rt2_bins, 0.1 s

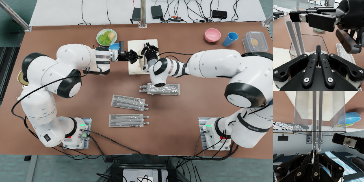R 569 -29 247, 97 18 -16, -18 98 0, 9. L 498 21 191, 5 -98 -21, -98 -8 17, 0. Camera -54 28 1051, 31 3 -95, 0 -100 -3

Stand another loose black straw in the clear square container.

0 128 128 127 128 128 128 255 128 128 128 128 128 128 254
